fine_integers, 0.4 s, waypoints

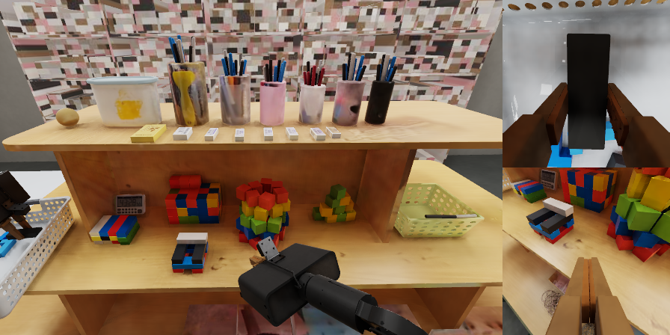R 475 1 95, 71 52 -47, 59 -81 0, 0. L 600 613 54, 3 -28 -96, -99 -16 1, 23. Base. Camera 132 -3 482, 89 3 -45, 3 -100 -1
47529,87,9517,-23315,-7642,-13989,0,59969,61321,5378,22395,-18931,3086,2328,0,0,0

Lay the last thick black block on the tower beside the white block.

47532,95,9505,-23320,-7633,-13982,0,60060,60234,10423,22449,-18968,3173,1800,0,0,6
